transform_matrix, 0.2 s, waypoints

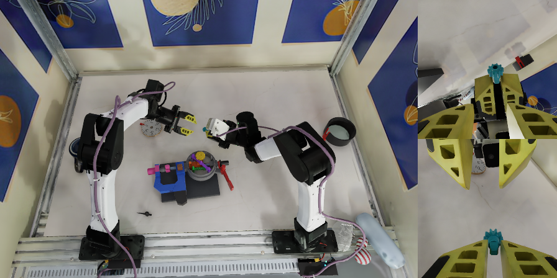R 396 -12 74, 49 79 -37, 85 -34 40, 9. L 398 45 98, -8 -85 -52, 79 -38 49, 26. Camera -175 -7 977, 51 0 -86, -3 -100 -1
right matrix: -0.184 0.850 0.493 0.396 0.513 -0.345 0.786 -0.012 0.838 0.398 -0.373 0.074; gripper: 0.009
left matrix: 0.610 0.788 -0.082 0.398 0.373 -0.377 -0.848 0.045 -0.699 0.487 -0.524 0.098; gripper: 0.026

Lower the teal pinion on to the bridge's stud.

right matrix: -0.123 0.850 0.513 0.392 0.532 -0.380 0.757 -0.011 0.838 0.366 -0.405 0.085; gripper: 0.000
left matrix: 0.785 0.617 -0.051 0.382 0.293 -0.443 -0.847 0.071 -0.545 0.651 -0.529 0.116; gripper: 0.025
